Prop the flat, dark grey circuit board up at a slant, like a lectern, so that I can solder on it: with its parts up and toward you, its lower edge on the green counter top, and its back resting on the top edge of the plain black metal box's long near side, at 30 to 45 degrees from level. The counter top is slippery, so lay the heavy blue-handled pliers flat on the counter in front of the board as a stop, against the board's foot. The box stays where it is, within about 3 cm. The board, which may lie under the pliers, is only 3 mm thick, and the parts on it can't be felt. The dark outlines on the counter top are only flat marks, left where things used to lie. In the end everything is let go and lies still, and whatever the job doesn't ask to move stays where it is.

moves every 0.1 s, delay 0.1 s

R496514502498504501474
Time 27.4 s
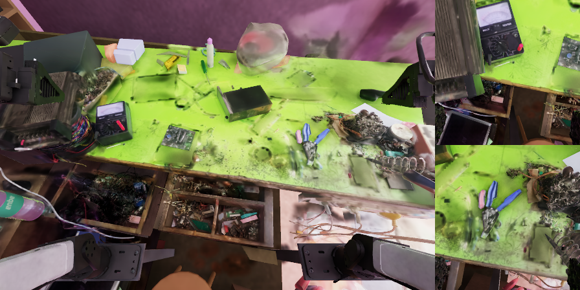C560 R595561317500588547600499501094 L418561316501588547600499500094

R493529504497507501474
R490540506495511501486
R494524505499510500500
R496519508502512499500
R497522509503514500500
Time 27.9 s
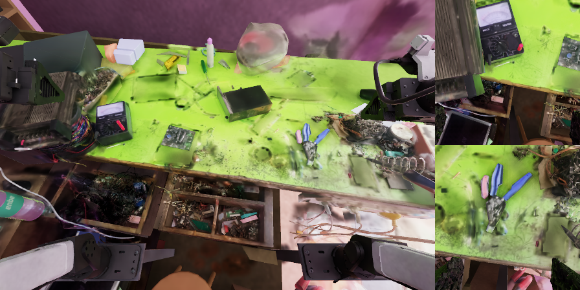C560 R591574317500593538600501495069 L418561316501588547600499500094

R493532507500514500500
R496522506501512500500
R497521509502513500500
R496525510501514500500
R493536509499514500500
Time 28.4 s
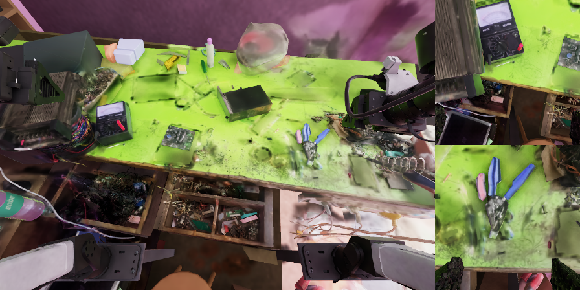C560 R588586319504594534599502483069 L418561316501588547600499500094

R495527508499512500500
R496529510499513499500
R496531511499513499500
R494537509497514500500
R496530507497512500500
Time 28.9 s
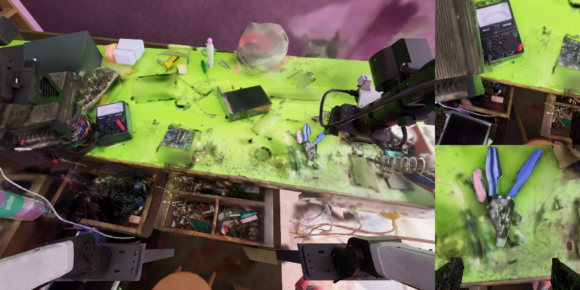C560 R584601321507596528596502471069 L418561316501588547600499500094

R497524508499511499500
R497520507500510499500
R497521505499509499500
R498520503498508499500
R500517503498507499500
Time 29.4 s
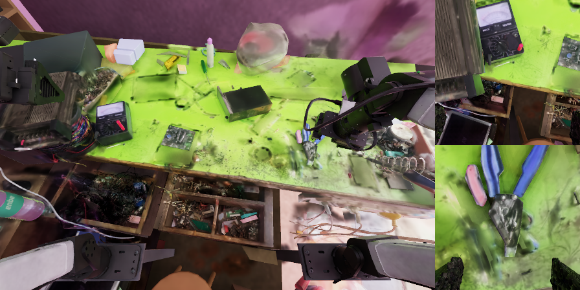C560 R582609323508597525593502462069 L418561316501588547600499500094

R500514502498506498500
R500512501498505498500
R500512499498505498500
R501512499498505498500
R501513498498505498500
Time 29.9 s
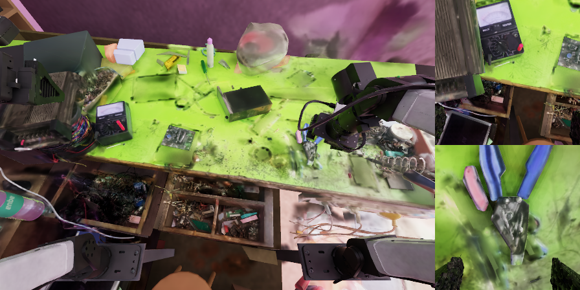C560 R581614324509597523590502457069 L418561316501588547600499500094

R501510498498504498500
R502507497498503498500
R502505498498502498500
R503505497498502497500
R503504497498502497500
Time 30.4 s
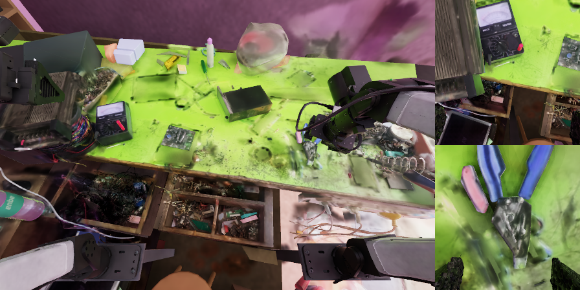C560 R580615324509597523590502456069 L418561316501588547600499500094

R503504497498502497500
R502504497
R502503497
R501501497
R501501497
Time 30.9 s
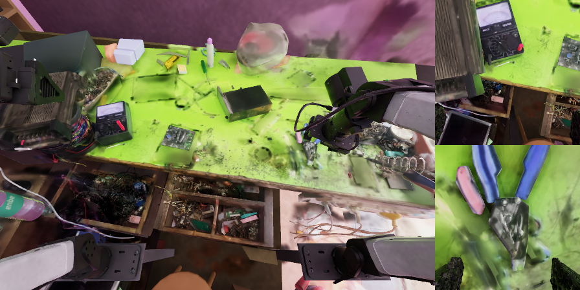C560 R581616324511597522589500454069 L418561316501588547600499500094

R500501497
R500501497
hold
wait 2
R501512503500498501500
R502522506
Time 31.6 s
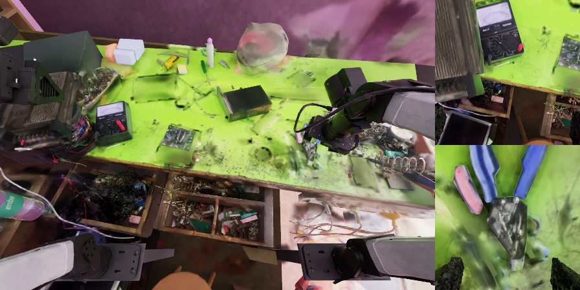C560 R581617324512597521589499454069 L418561316501588547600499500094

R503524508
R501521512502497501500
R501516515504496501500
R501514515504497501500
R502510512504497501500
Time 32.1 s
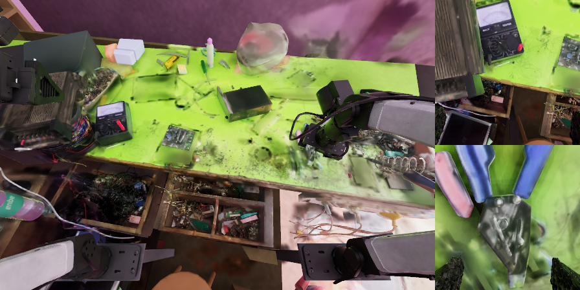C560 R581626324512598518589497455069 L418561316501588547600499500094

R502508511503498502500
R502507510503498502500
R502508510503498502500
R501509509502498502500
R501509509502498502500
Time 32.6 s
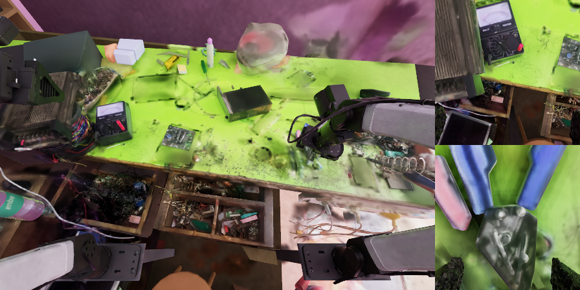C560 R582630325512597519590497456069 L418561316501588547600499500094

R501508509502498502500
R501505508502498502500
R501503507502498502500
R501501506502498502500
R501501505502498502500
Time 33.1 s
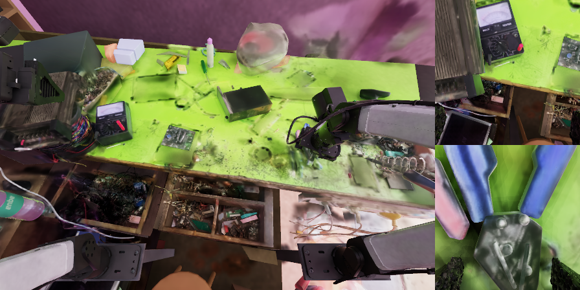C560 R582632326512597520590497456069 L418561316501588547600499500094

R501501505502498502500
R501500505502498502500
R500500505
R498500503
R498500502
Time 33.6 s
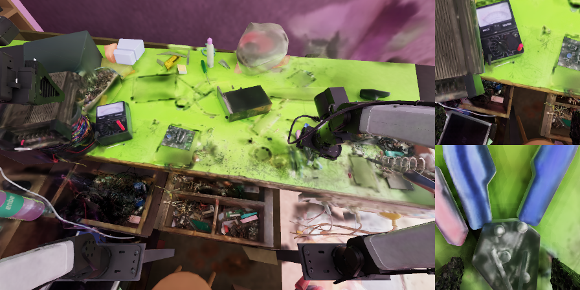C560 R582632327511597521590499457069 L418561316501588547600499500094

hold
hold
hold
hold
R500500499500501500463
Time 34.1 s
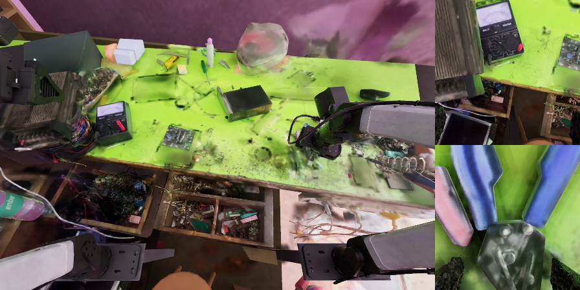C560 R582632327510597522591500458069 L418561316501588547600499500094

R500500499500501500463
R500500499500501500481
R500500500500501500485
R500500500500501500485
R500500500500500500485
R499490500500501500490
R499481500
R488467500500506500490
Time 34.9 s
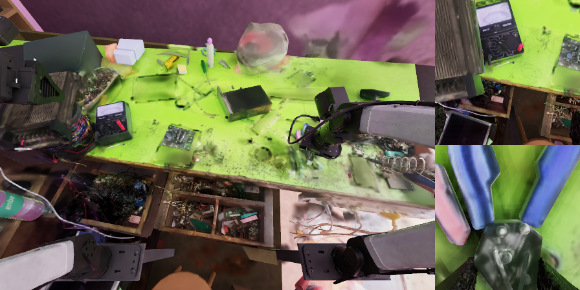C560 R582632327510597521591500458047 L418561316501588547600499500094

R476453501500511500490
R464454504502515500490
R458461505504516499490
R461472501504519497490
R479482498501516496490
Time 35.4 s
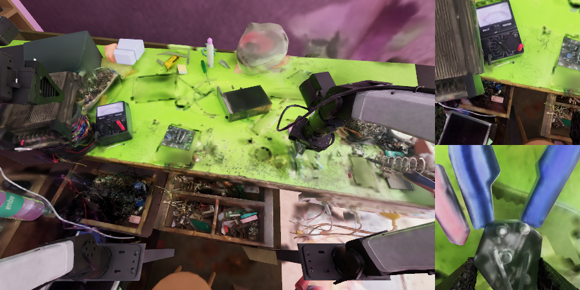C560 R567622328509598519585502448047 L418561316501588547600499500094

R480487500501517495490
R476487502502517495490
R467486505503517495490
R474486504504513496490
R475487503504515496490
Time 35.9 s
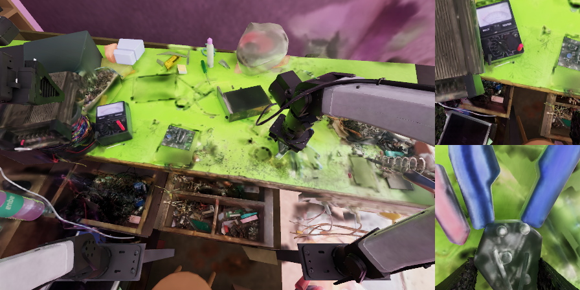C560 R553622327512598516577501437047 L418561316501588547600499500094

R476489502503518495490
R471490504503519494490
R477490502503515494490
R483489500503513494490
R490489499502513494490
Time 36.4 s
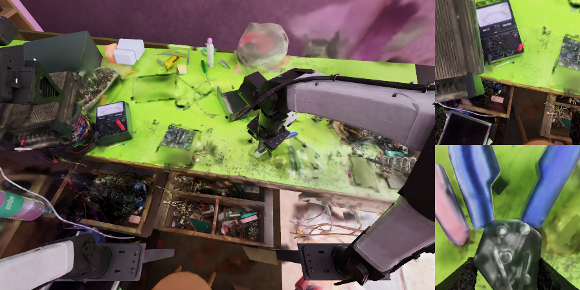C560 R540622327514598513566501425047 L418561316501588547600499500094

R491489501502512494490
R492490501502510493490
R493490498502508493490
R496490498502506493490
R499489498502505493490
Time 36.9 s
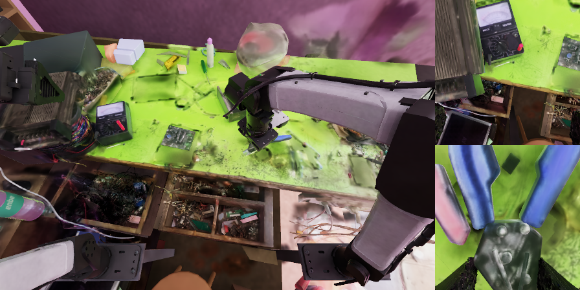C560 R534623328516598512557500418047 L418561316501588547600499500094

R500489500502505493490
R499489500502505493490
R498489500502504493490
R501489499502503493490
R505489498502502493490
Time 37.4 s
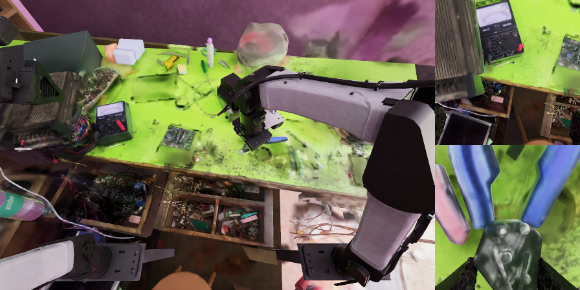C560 R531623328517598511553500415047 L418561316501588547600499500094

R508489498502501493490
R508489499502501493490
R508489499501500493490
R508489499501500493490
R507490499501500494490
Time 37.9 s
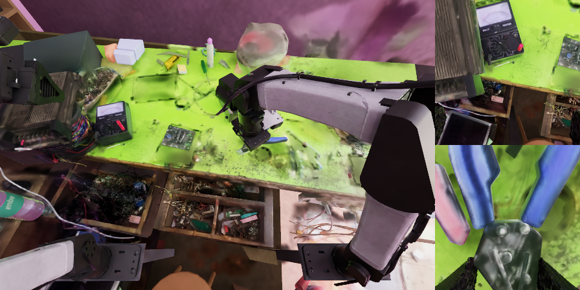C560 R531622328519598511552500415047 L418561316501588547600499500094

R506494498501500495490
R505497497500500497490
R503498499
hold
hold
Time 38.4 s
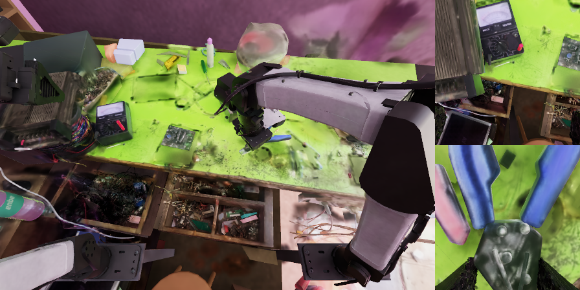C560 R533621328523597512552498415047 L418561316501588547600499500094

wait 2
R496509503
R494516504500499500490
R492521505
R491524506
R490521506
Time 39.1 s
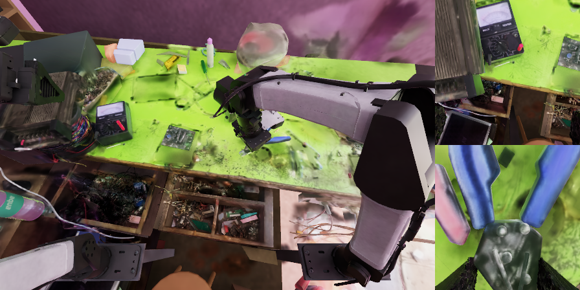C560 R532624328525596510552495415047 L418561316501588547600499500094

R491517506502499502490
R493515505
R495516503
R496517502
R497519500
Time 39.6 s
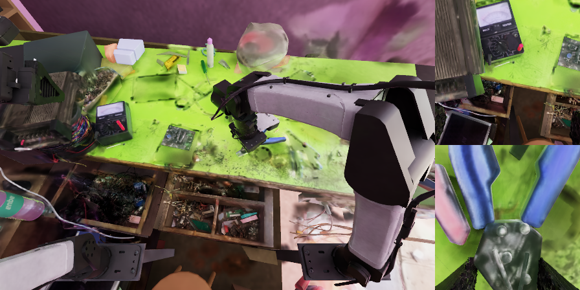C560 R530627329524597512553497415047 L418561316501588547600499500094

R498520499
R499518498
R499514499
R498512499
R499511499
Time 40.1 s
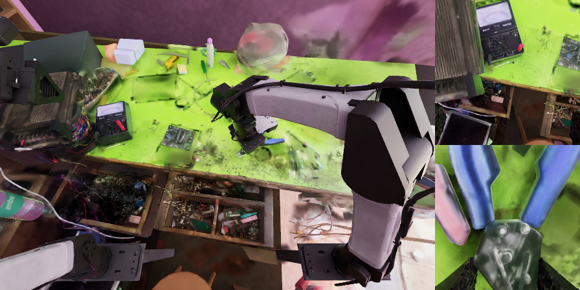C560 R530629329523597512553498415047 L418561316501588547600499500094

R499511499
R499511499
R499509499
R499506499
R499503500
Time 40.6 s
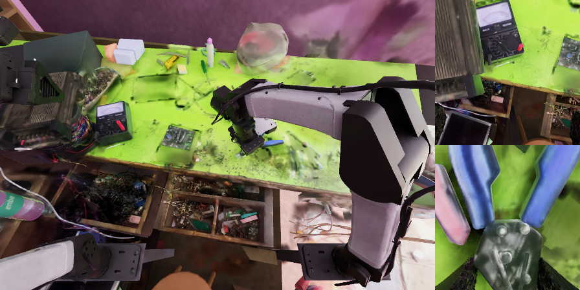C560 R530632329524596512553497415047 L418561316501588547600499500094

hold
hold
hold
R499501500500499500529
R499501500500499500529
R499500499500499500521
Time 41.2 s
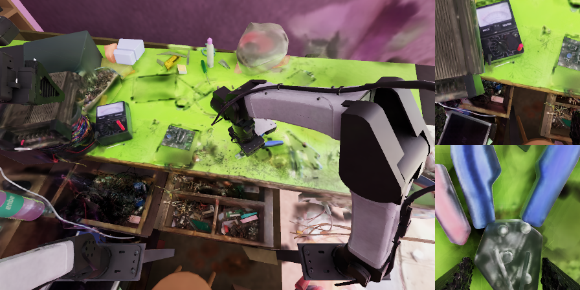C560 R530632330523596513553498415074 L418561316501588547600499500094

hold
R501500498
R501499498
R501490499501498501500
R501482499503495503500
R497469500506489504519
R491454504510484507519
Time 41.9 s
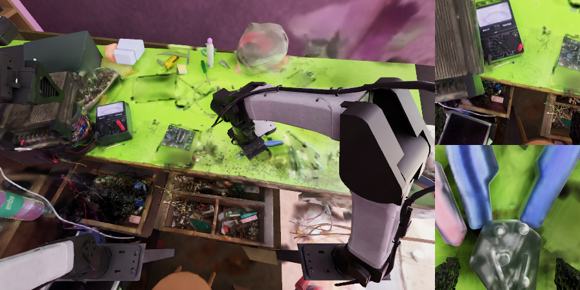C560 R531632328524596513556497417084 L418561316501588547600499500094

R483454507511479507510
R479463509510475506500
R477476509508472503500
R476484508506471501500
R474483509506470502500
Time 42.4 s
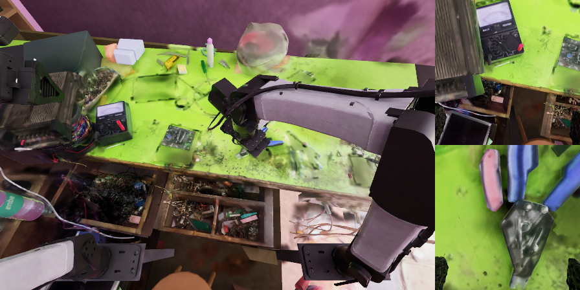C560 R524623329513596525577506436093 L418561316501588547600499500094

R472481510507470502500
R471480511507470503500
R469479511507470504500
R466478512507469505500
R463478512507469506500
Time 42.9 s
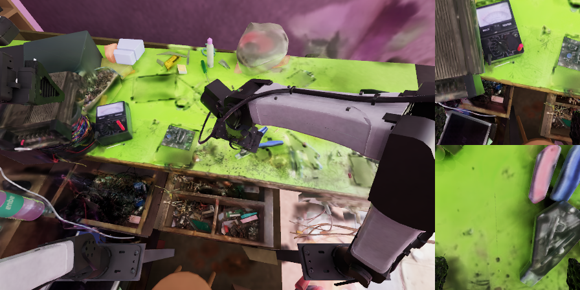C560 R518622331507595531594504467093 L418561316501588547600499500094

R459478513507469507500
R456478514507469508500
R454481514506468507500
R454485513505468507500
R455491511505468506500
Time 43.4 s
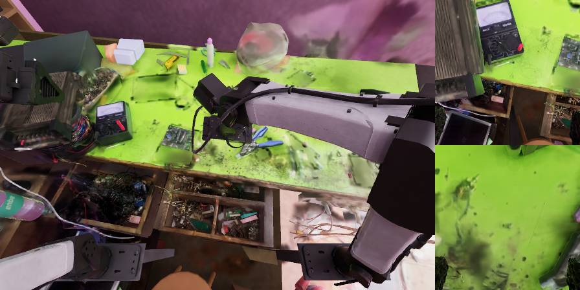C560 R508619334494594535600506502093 L418561316501588547600499500094

R458495509504468505500
R460494509504468505500
R460492510505467506500
R460491510505467507500
R461491510505467507500
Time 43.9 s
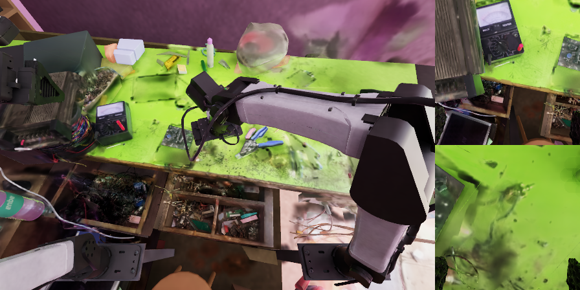C560 R499621335484593532593504536093 L418561316501588547600499500094

R460491510505468508500
R461492510505468508500
R461492510505468508500
R460492510505467508500
R460492510505467508500
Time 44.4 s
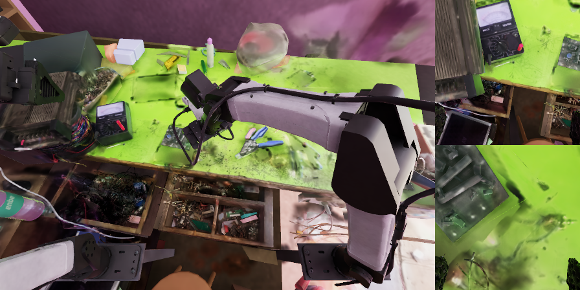C560 R490622336473593525574503567093 L418561316501588547600499500094

R461493509505467507500
R465494506504469507500
R470495503503472506500
R475496501501475505500
R480494500500482505500
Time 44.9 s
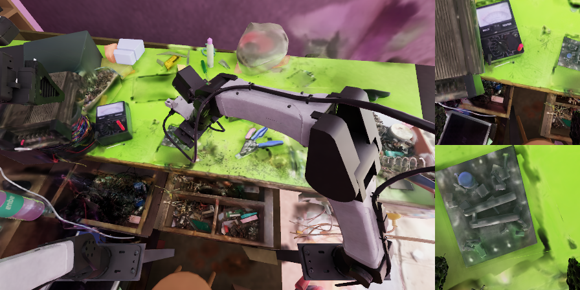C560 R479624339464591519548501588093 L418561316501588547600499500094

R482494500500485505500
R484494500500486505500
R482494501500486505500
R482495501500485505500
R482496500499485505500
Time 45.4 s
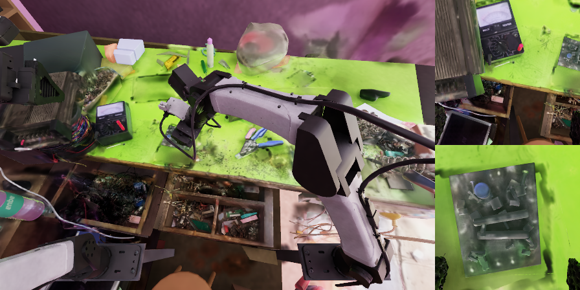C560 R476624340462591516535499594093 L418561316501588547600499500094

R485496499499488505500
R488495499498491506500
R491494498498494506500
R490493499498495506500
R491493500498496506500
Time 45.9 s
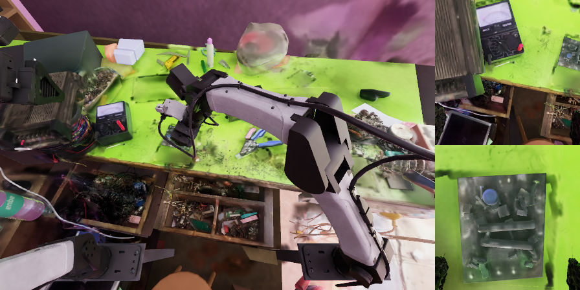C560 R474625339461591513528499596093 L418561316501588547600499500094

R491492500498497506500
R492493501498498505500
R495496501499499504500
R498498502
hold
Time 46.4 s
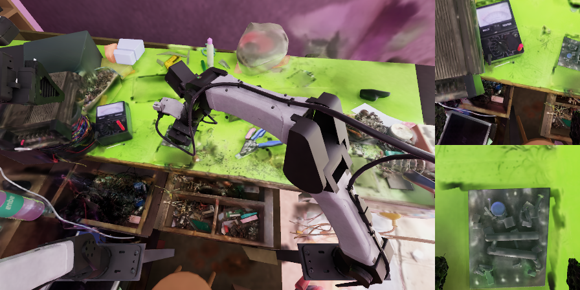C560 R472623339457590510525502597093 L418561316501588547600499500094

R501501502
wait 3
R494508501500499500500
R489514502
R487517503
R487515502
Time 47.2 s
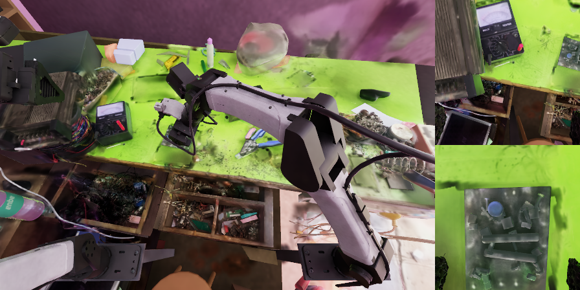C560 R472626340457590509525503597093 L418561316501588547600499500094

R488508502502498502500
R488502503503499503500
R489499503503499503500
R491502502502499502500
R492505500
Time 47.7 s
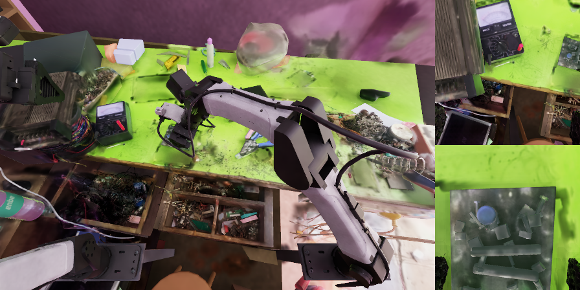C560 R470631341457590509525503597093 L418561316501588547600499500094

R493507500
R493507499
R494505499
R495505498
R496505497
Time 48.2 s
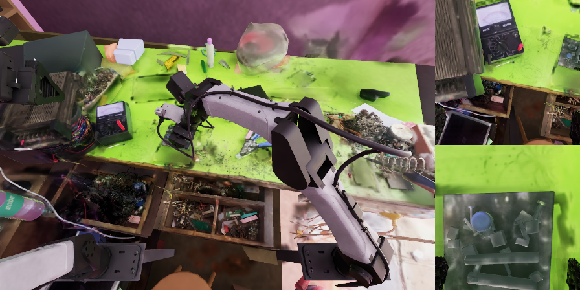C560 R469632342456589510525502597093 L418561316501588547600499500094

R497506496
R497505496
R497506496
R497505496
R498505496
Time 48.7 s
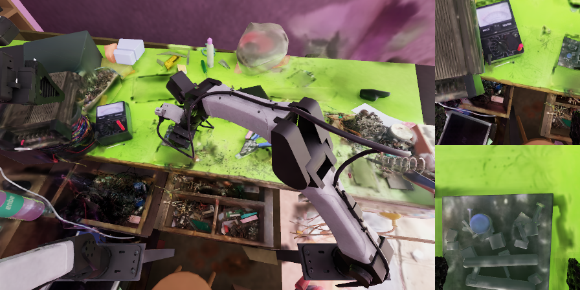C560 R469632342456589510525502597093 L418561316501588547600499500094

R499504496
R499505496
R501505496
R501505497
R502504498
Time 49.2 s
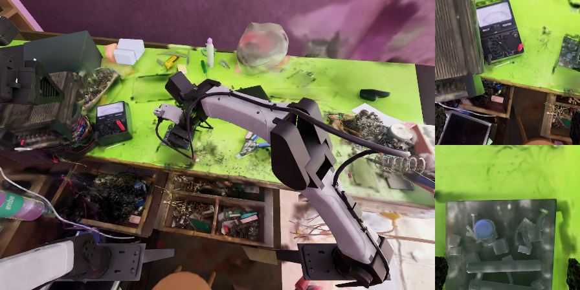C560 R468632342455589510524502597093 L418561316501588547600499500094

R503504498
R503504498
R503504498
R503504498
R503504498
R503503498
R503503498
R503503498
R503503499
R502503499
R502503499
R502503499
R502502499
R502502499
R502502499
R502502499
R501502499
R501502499
R501502499
R501502499
R501502499
R501498499
R500494499
R500494497
R501493495500499499500
R500497495
R500498498
R500501498
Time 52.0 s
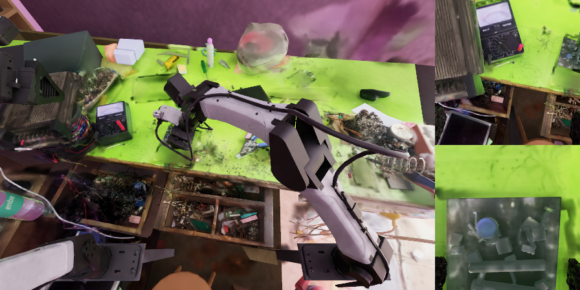C560 R468633341456589510524500597093 L418561316501588547600499500094

R500503498
R500503498
R500503498
R500503498
R500503498
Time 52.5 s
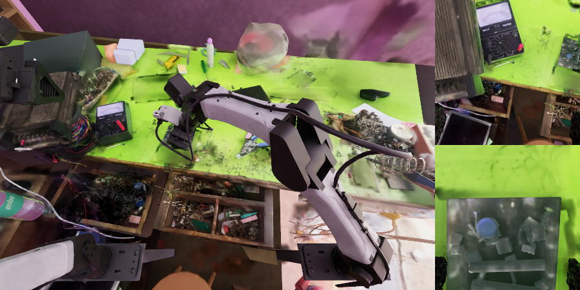C560 R468633341456589511524500597093 L418561316501588547600499500094

R500503498
R500503498
R500503498
R500503498
R500503498
R500503498
R500503498
R500503498
R500503498
R500503498499499501481
R500503498499499501481
R501503498499500500489
R501503498499500500491
R501503499499500500491
